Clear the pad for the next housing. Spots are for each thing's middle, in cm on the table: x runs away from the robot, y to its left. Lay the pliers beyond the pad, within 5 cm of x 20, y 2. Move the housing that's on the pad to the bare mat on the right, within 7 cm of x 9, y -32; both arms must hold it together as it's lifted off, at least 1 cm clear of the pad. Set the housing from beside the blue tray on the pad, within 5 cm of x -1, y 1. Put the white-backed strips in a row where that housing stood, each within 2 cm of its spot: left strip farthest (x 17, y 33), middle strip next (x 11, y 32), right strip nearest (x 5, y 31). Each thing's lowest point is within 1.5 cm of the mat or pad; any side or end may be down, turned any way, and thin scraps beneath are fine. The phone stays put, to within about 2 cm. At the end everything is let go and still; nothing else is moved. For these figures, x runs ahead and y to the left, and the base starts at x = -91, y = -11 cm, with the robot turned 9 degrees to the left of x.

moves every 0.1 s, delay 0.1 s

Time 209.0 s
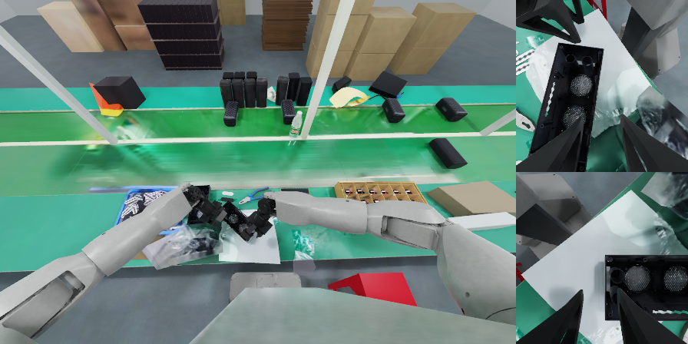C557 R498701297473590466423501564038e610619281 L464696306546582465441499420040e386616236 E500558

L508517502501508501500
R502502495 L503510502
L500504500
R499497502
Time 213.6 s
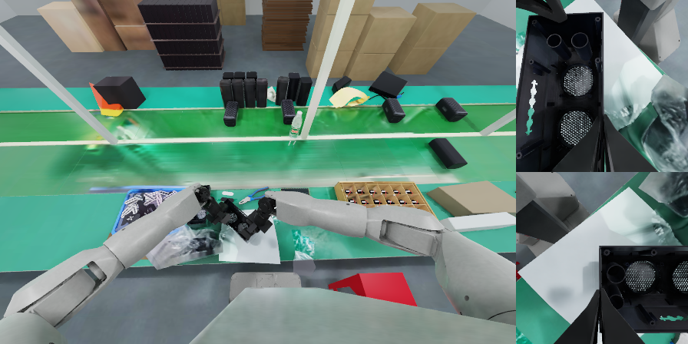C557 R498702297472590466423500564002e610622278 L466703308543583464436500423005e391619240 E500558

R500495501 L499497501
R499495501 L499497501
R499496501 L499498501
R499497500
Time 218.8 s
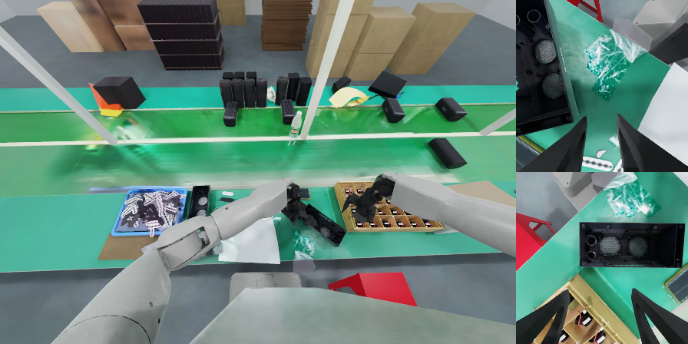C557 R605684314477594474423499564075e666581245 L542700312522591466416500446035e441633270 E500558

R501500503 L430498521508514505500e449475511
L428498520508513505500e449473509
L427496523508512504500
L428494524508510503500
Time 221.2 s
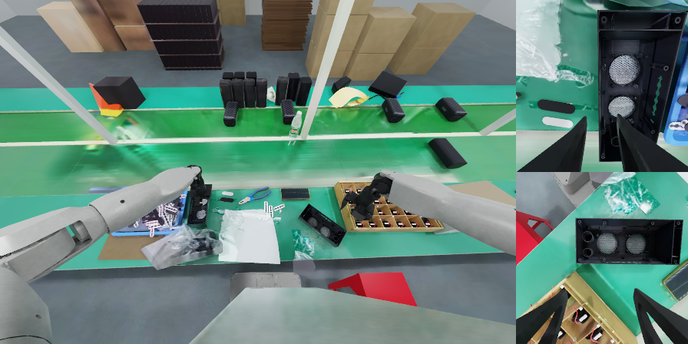C557 R605685314478594474423500564075e666581246 L434702338500599490400499493035e384599262 E500558

hold
L499498501
hold
hold
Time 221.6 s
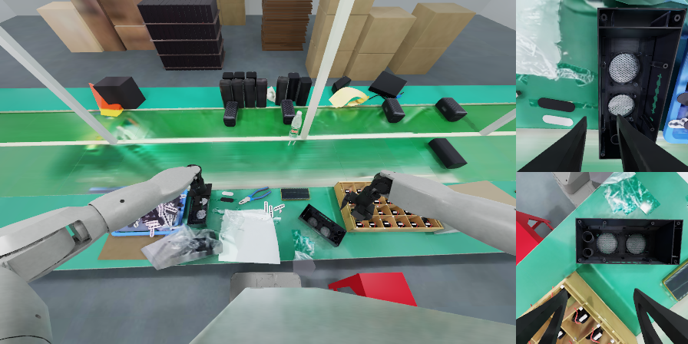C557 R605685314478594474423500564075e666581246 L433702339500599490400499493035e384599262 E500558

hold
L501505498501501499500
L502511497
L501520496
L501527495e508503508
L503525496e508500511
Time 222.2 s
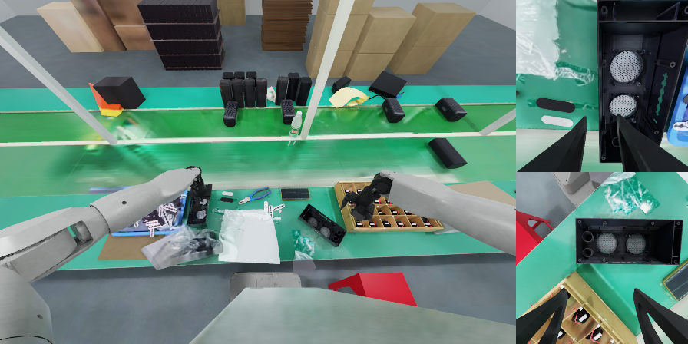C557 R605685314478594474423500564075e666581246 L433709337501600491400500493035e385599262 E500558

L504516500
L504501511502501500464
L502498507501501500464
L502499501500500500478
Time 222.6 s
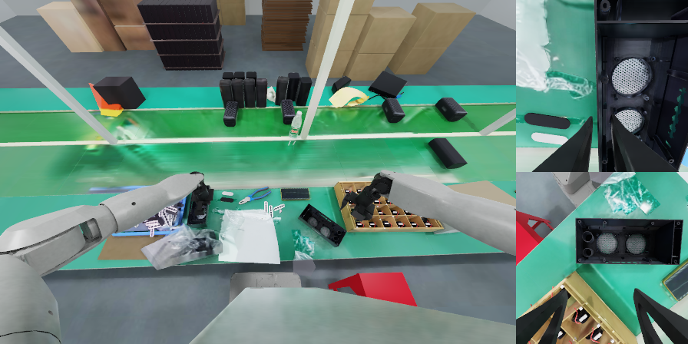C557 R605685314478594474423500564075e666581246 L434713337500600490400500494005e386600264 E500558

L502500500500500500495
L502500500500500500495
L502500500500500499495
L502494500
L501488500
L500478500
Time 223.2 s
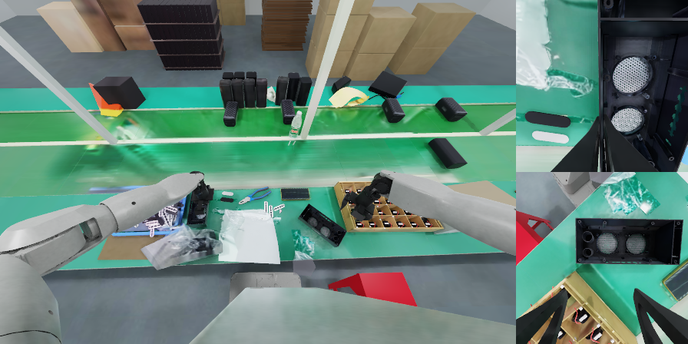C557 R605685314478594474423500564075e666581246 L434712337500600490400499494005e386599264 E500558

L501470501e488476504
L498471503e489476505
L496473508
L496482508
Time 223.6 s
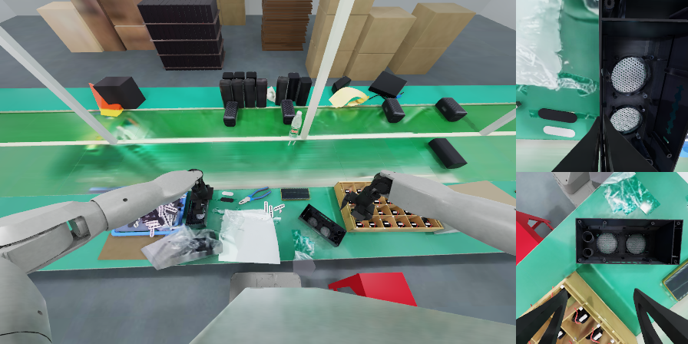C557 R605685314478594474423500564075e666581246 L434704337501599490400501494004e383594265 E500558

L498492503
L499497499
L500498498
L499499499
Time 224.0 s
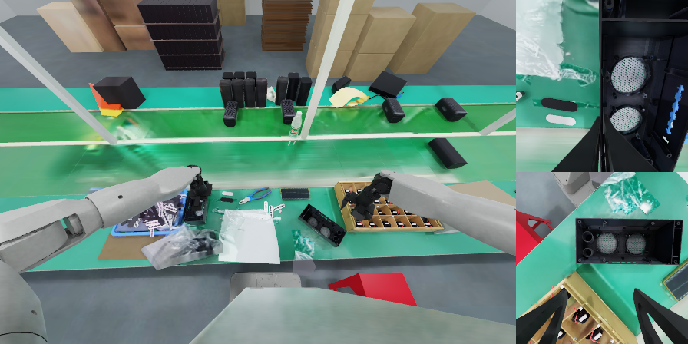C557 R605685314478594474423500564075e666581246 L434702338501600491400501494004e382592265 E500558

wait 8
L501489499
L502481499
L514466494500499500496
L523453494500497500496
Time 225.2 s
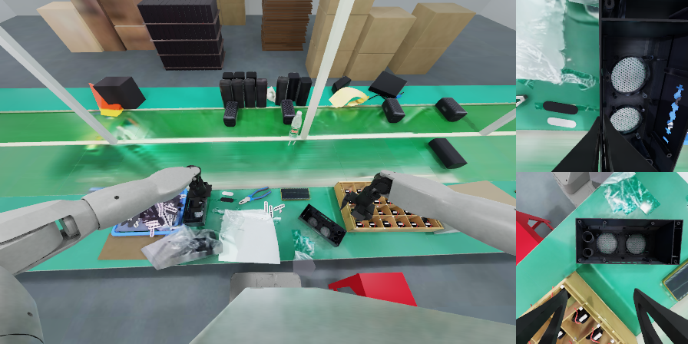C557 R605685314478594474423500564075e666581246 L434697335499599489400498492004e380591264 E500558

L545455486499491498496
L557465480498487498496
L565481472495481497496
L571490469494477496496
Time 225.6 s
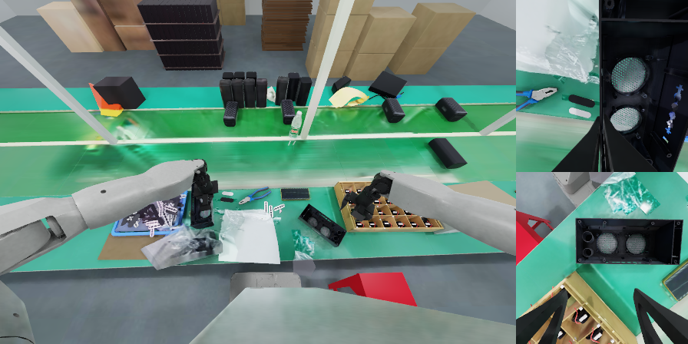C557 R605685314478594474423500564075e666581246 L449684330502599487403499476004e379588264 E500558

L566497469495473496496
L561499471496471497496
L554500474498470498496
L550500475500470499496
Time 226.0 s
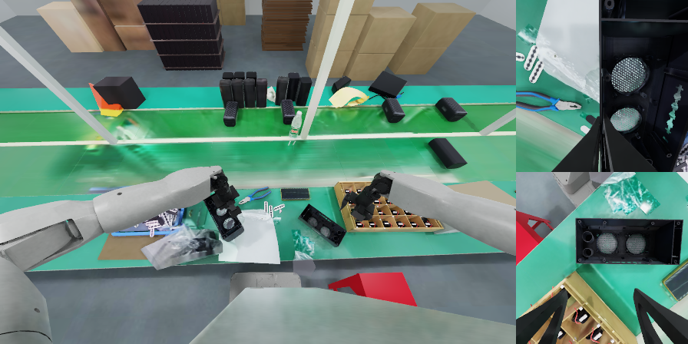C557 R605685314478594474423500564075e666581246 L475683319512598485424499435004e385596266 E500558

L547501477502470501496
L545502478503471503496
L540513480503474504496
L537522482503476505496
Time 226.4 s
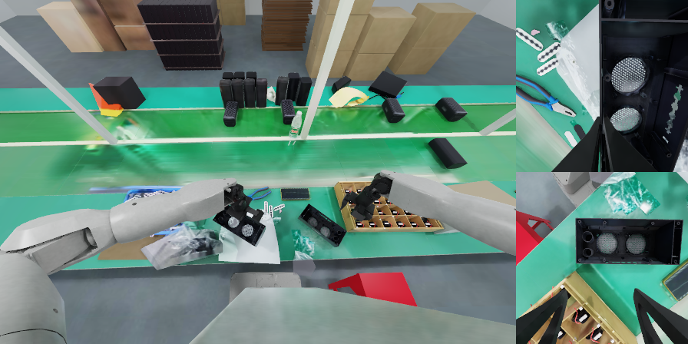C557 R605685314478594474423500564075e666581246 L490685312511599495459500409004e391605265 E500558

L525534487501485503496e526535489
L516539491500493501496e522531486
L506543496
L501543495
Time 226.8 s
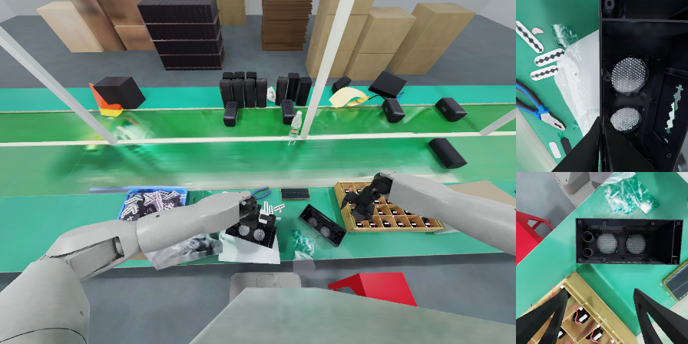C557 R605685314478594474423500564075e666581246 L497697309509600499472501404004e398615262 E500558

L503535498
L505528500
L505518499
L505511499
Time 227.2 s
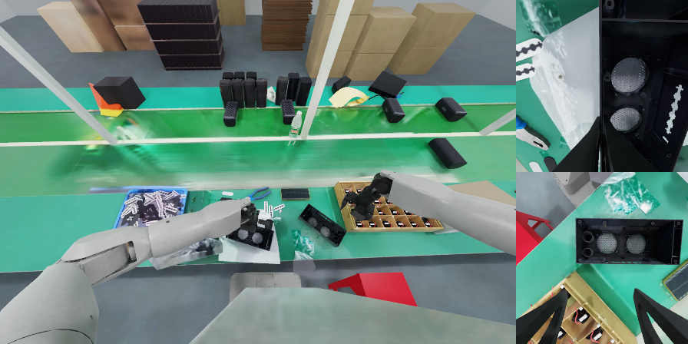C557 R605685314478594474423500564075e666581246 L495711308507600498474500404004e402620259 E500558

L505505500500501499532e506507494
L506502499500501499532e505507493
L505502496500501499525
L503501496500501499506
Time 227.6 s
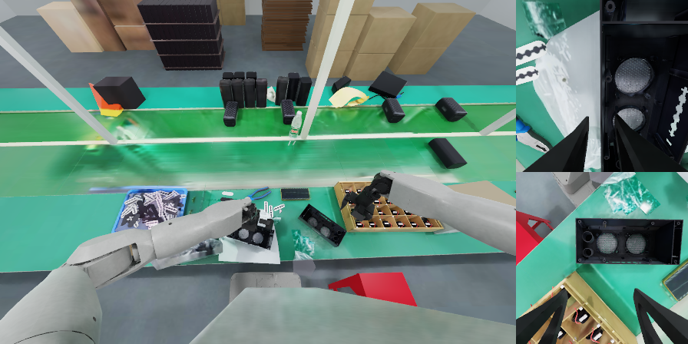C557 R605685314478594474423500564075e666581246 L497712309508600499473501404032e403622258 E500558

L503499499
L502499499
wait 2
L502492500
L503484501500499500500
L503472502
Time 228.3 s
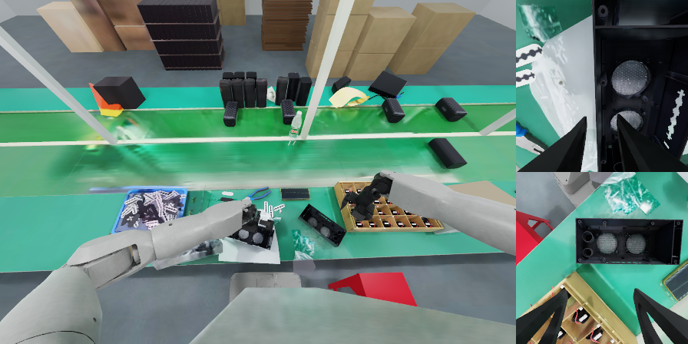C557 R605685314478594474423500564075e666581246 L498712308509600498473500404035e403622258 E500558

L502463504
L510467515500507498500
L519474524500513496500
L526483529500520495500e519497525
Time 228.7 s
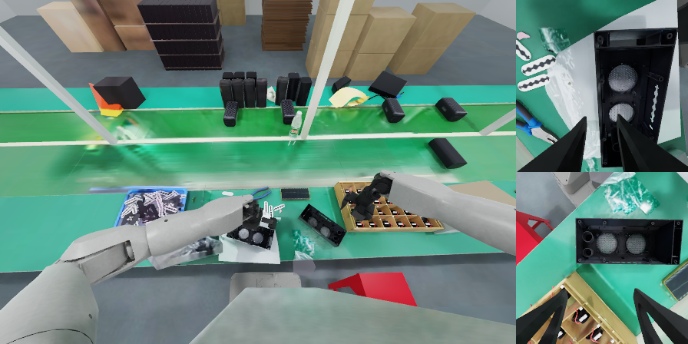C557 R605685314478594474423500564075e666581246 L501700311511599496464500407035e403619262 E500558

L530489526499525494500e523498526
L527496521498527493505
L522499518497527493505
L518500519496527494500
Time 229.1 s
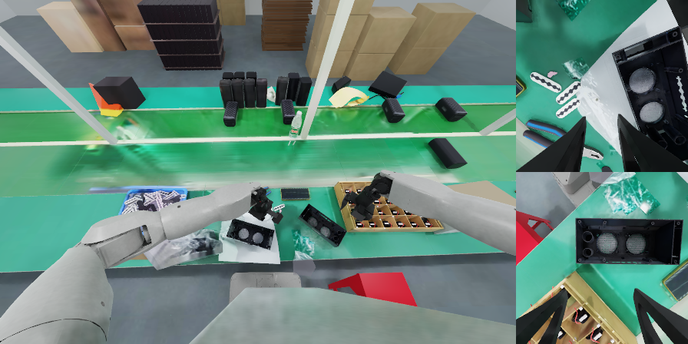C557 R605685314478594474423500564075e666581246 L512699318518597487432503426039e411618272 E500558

L517501518496527495500
L517504516495528496500
L517507514495528496500
L516515514494527496500
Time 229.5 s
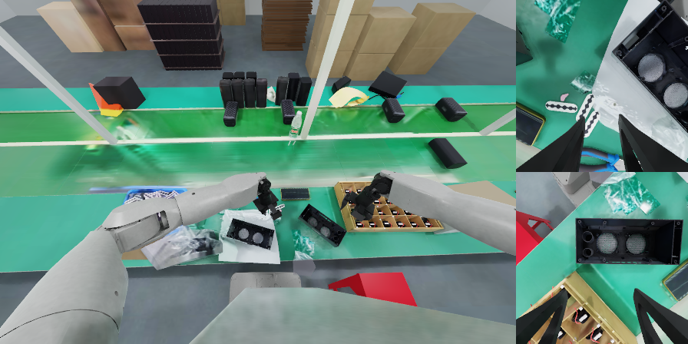C557 R605685314478594474423500564075e666581246 L516701322517595474411503454039e420617280 E500558

L516519513494527497500
L513528511495522499500
L512533508496517499500
L508529505498509499500
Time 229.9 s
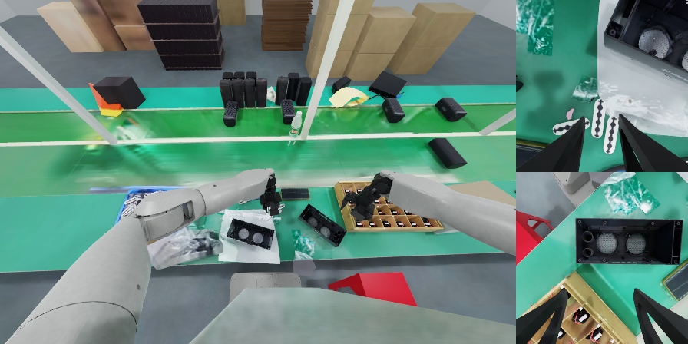C557 R605685314478594474423500564075e666581246 L521712327509592461401505489039e436618287 E500558

L504522502499503500500
L501511500
L500503500
hold
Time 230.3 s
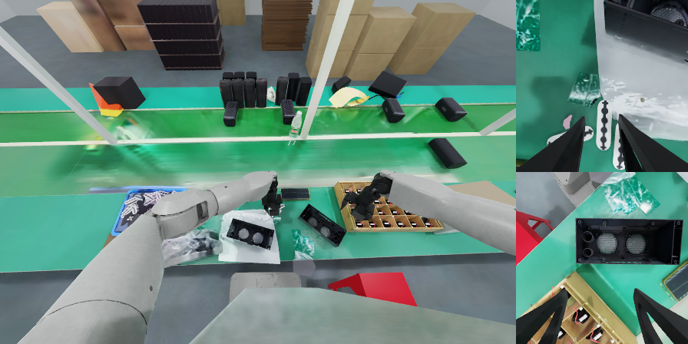C557 R605685314478594474423500564075e666581246 L522719327508591460400505491039e443620287 E500558

L500498500
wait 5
L500504500
L500510500500501500500
L500511499
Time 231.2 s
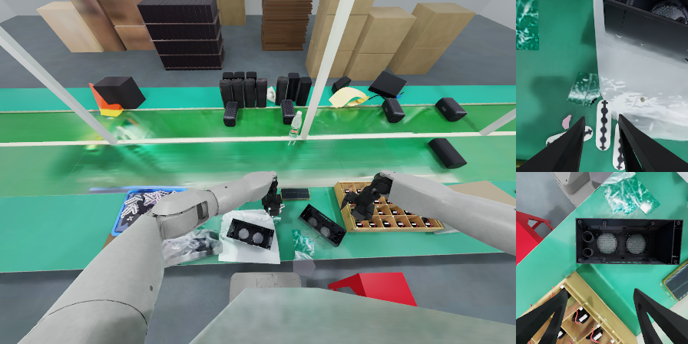C557 R605685314478594474423500564075e666581246 L521720328508592461400505492039e443620287 E500558

L501511496
L502508496
L501506497500501500500
L501504498
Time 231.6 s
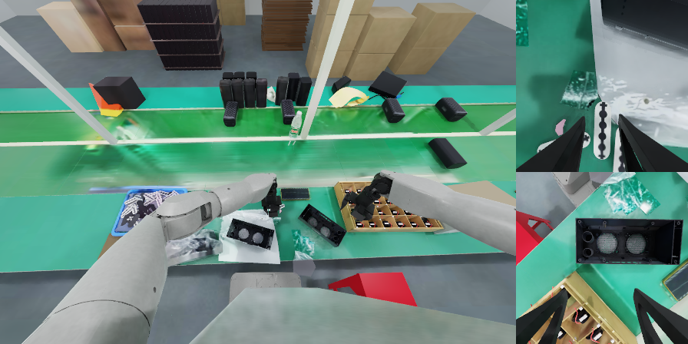C557 R605685314478594474423500564075e666581246 L521723327507592460400505493039e446621287 E500558

L501503498500502500500
L501502498
L501502498
L502502498
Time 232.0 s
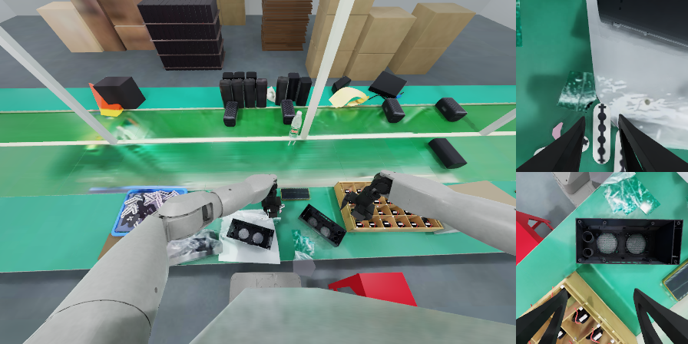C557 R605685314478594474423500564075e666581246 L521724327507592461400505494039e446622286 E500558

L500503498
L501503498
L501503498
L501503498
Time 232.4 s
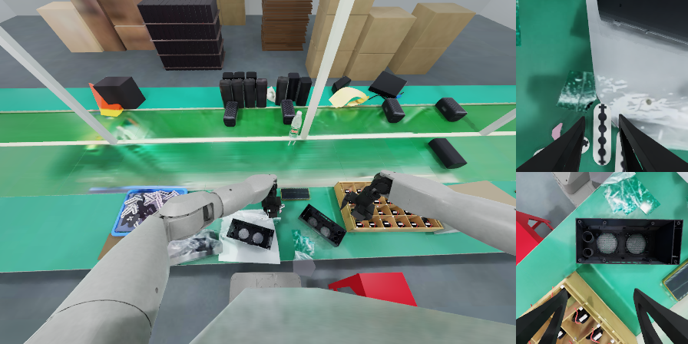C557 R605685314478594474423500564075e666581246 L521725327506592460400505495039e447622286 E500558

L501503498
L501502498
L501502498
L501503498
L501503498
L501503498
L501502498
L501502498
L501502498
L501503498
L501503498
L501503498
L501501498
L501499498
L501499498500499500490
L500500498500499500490
L500501499500499500487
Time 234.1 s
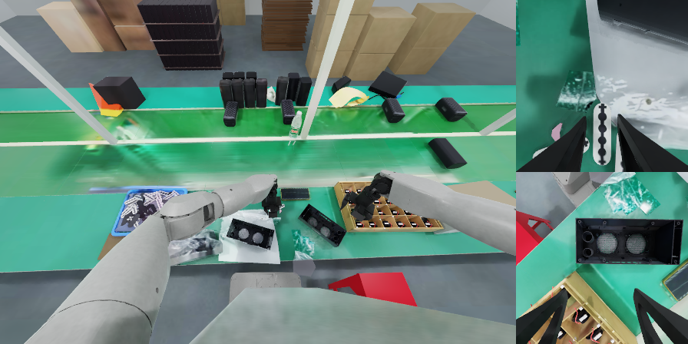C557 R605685314478594474423500564075e666581246 L521725327506592460400504494029e447622286 E500558

L500501498500499500494
L500501498499500500492
L501501498499500500495
L501501498500500500492
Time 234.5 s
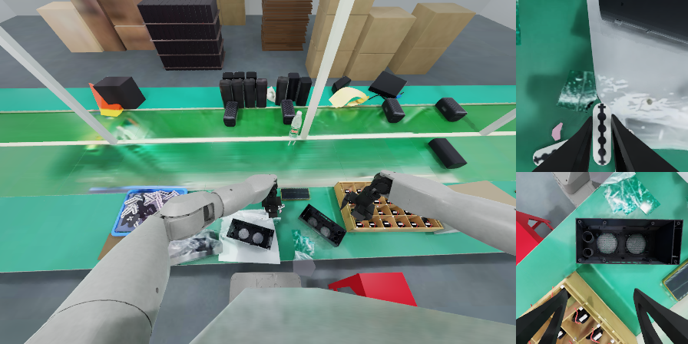C557 R605685314478594474423500564075e666581246 L521725327506592460400505494020e447622286 E500558

L500501498500500500494
L500501498500500500489
L499500498500500500489
L500499498500500500481
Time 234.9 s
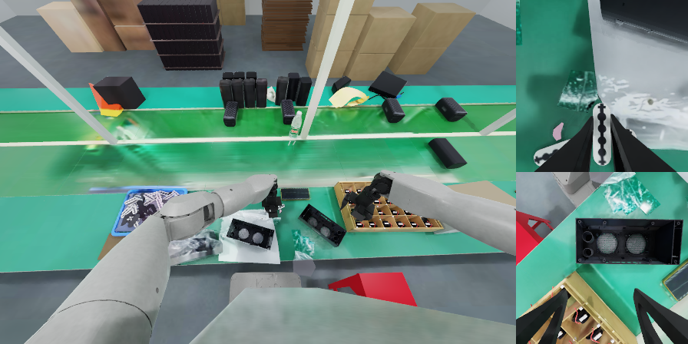C557 R605685314478594474423500564075e666581246 L521725327507592460400505494020e447622286 E500558

L499499498500500500481
L500495499500500500481
L499492499
L499481501
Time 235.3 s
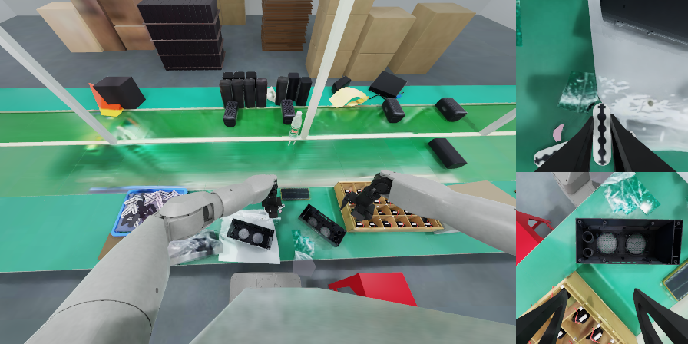C557 R605685314478594474423500564075e666581246 L522725326506592460400504494020e446622286 E500558

L499471503
L499471506
L498473510
L499483509
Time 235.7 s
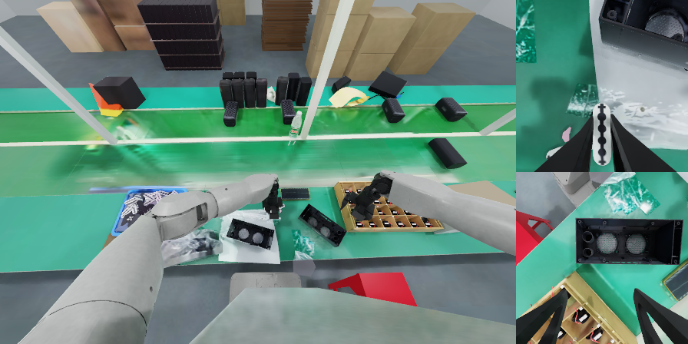C557 R605685314478594474423500564075e666581246 L522717325506591460400504495020e442620287 E500558

L498491506
L500494506
L500495505
L500495505
